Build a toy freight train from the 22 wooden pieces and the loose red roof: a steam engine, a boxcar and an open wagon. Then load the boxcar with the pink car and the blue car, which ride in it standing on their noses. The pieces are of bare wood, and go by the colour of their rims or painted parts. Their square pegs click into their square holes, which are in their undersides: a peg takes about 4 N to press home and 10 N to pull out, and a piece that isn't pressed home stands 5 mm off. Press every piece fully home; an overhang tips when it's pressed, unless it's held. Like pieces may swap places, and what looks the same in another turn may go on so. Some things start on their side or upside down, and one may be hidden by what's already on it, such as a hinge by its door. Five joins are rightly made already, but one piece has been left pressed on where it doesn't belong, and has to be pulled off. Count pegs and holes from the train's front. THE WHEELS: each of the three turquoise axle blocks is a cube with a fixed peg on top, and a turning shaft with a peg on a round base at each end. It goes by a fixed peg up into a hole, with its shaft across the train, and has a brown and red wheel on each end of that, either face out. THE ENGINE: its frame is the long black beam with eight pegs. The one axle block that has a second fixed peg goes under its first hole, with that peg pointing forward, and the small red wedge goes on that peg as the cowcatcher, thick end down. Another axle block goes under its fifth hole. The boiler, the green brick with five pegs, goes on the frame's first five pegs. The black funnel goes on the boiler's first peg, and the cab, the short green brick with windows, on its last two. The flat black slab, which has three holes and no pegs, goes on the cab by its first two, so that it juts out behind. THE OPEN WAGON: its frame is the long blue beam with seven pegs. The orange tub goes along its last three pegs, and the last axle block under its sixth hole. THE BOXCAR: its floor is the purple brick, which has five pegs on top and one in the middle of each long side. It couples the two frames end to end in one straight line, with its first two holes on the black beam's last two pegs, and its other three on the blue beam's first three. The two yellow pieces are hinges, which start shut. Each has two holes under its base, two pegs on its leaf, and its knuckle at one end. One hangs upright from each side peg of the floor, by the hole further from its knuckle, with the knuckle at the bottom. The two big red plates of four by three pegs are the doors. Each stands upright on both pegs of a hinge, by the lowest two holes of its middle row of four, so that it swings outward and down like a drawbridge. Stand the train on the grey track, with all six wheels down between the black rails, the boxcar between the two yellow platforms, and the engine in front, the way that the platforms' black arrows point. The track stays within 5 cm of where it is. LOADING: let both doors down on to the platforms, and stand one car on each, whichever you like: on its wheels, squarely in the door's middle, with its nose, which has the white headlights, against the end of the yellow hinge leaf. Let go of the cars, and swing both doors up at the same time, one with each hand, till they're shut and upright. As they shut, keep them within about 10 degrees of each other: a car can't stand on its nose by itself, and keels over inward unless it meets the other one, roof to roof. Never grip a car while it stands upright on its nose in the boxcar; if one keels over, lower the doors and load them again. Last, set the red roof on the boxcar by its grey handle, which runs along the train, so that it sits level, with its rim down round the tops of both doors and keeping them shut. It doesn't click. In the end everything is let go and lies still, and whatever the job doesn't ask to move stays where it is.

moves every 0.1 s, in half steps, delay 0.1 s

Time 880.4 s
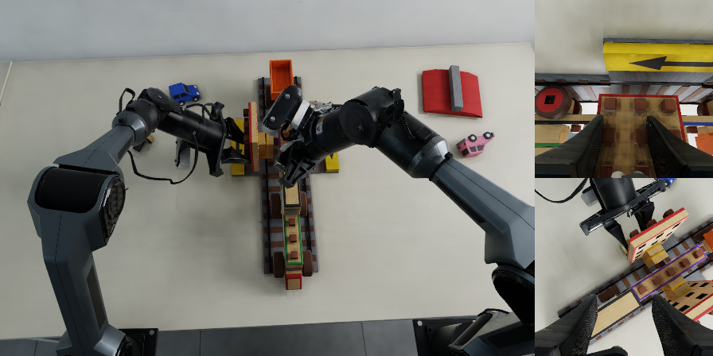C564 R506654338458587524549500587057 L487685357570571503497499600045

L497508501
L497508501
L497508501
L497508501
L497508501
L497506501
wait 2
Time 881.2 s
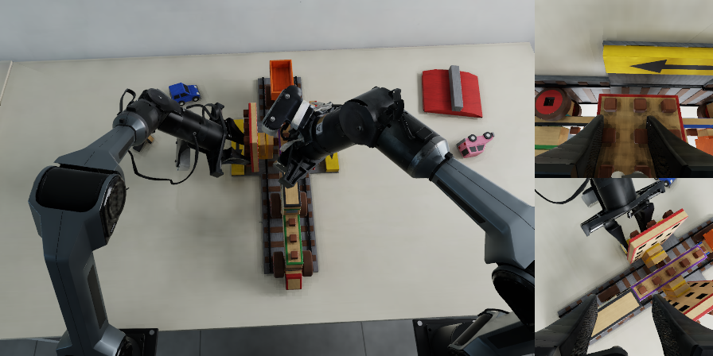C564 R506654338458587524549500587057 L487686357570571503496499600045

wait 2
L501500498
L504502497
L503502499
L504502500
L505502498
L507500499
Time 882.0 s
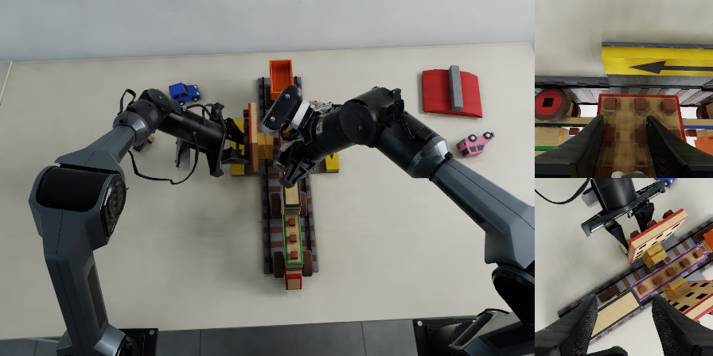C564 R506654338458587524549500587057 L487686358570571503496499600045

L510498498
L510498498498500499490
L513498497
L514498498
L513496497
L513496497
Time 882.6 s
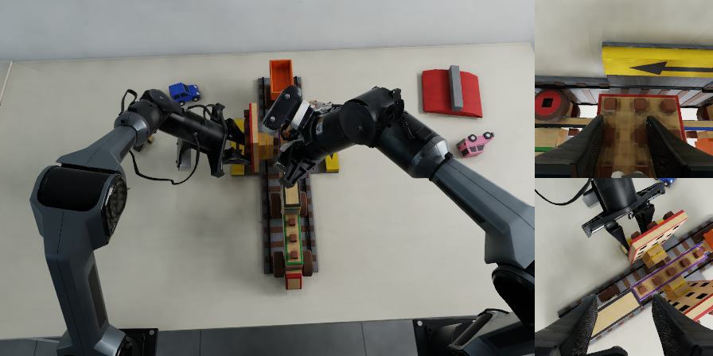C564 R506654338458587524549500587057 L487687358570571503495500600045

L511496497
L511496497
L510496498
L510496498
L511496497
L511496497
L511496497
L511496497
L511496497
L510496498
L510496498
L508498497
L505498498
